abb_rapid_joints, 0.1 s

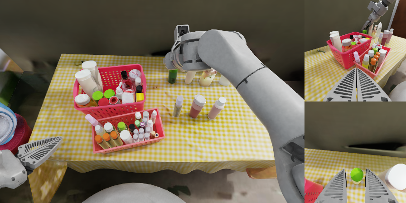R joints 7 -33 -54 -64 85 -48 -34, 771 -232 141, 61 0 -79, -1 -100 0, 58. L joints 79 32 -16 -130 -14 38 -43, 460 183 162, 62 -58 -53, -68 -73 0, 0. Base. Camera 273 -111 716, 48 -3 -88, -8 -100 -1
T_ROB_R: MoveAbsJ [6.6,-32.7,-54.3,-63.7,85.1,-47.8,-34.4], vmax, fine, tool0;
T_ROB_R: g_MoveTo 58.4;
T_ROB_L: MoveAbsJ [78.9,32.1,-16.3,-129.8,-14.5,38.1,-43.5], vmax, fine, tool0;
T_ROB_L: g_MoveTo 0.0;
Set_base [0.0,0.0,0.0];

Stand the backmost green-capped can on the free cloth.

T_ROB_R: MoveAbsJ [7.2,-34.5,-51.6,-68.2,89.2,-51.2,-39.4], vmax, fine, tool0;
T_ROB_R: g_MoveTo 60.0;
